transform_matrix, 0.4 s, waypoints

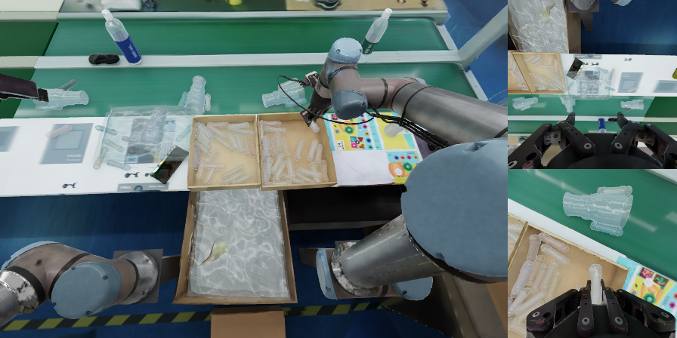R 525 -257 85, 0 0 -100, 43 -90 0, 20. L 374 442 423, 48 0 -88, 0 100 0, 88. Camera 77 0 755, 36 -3 -93, -4 -100 2
right matrix: 0.905 0.426 0.001 0.525 0.426 -0.905 -0.001 -0.257 0.000 0.001 -1.000 0.085; gripper: 0.020
left matrix: -0.876 -0.003 0.482 0.374 -0.004 1.000 -0.001 0.442 -0.482 -0.002 -0.876 0.423; gripper: 0.088

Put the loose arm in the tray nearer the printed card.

right matrix: 0.879 0.478 0.004 0.526 0.478 -0.879 -0.001 -0.236 0.003 0.003 -1.000 0.059; gripper: 0.000
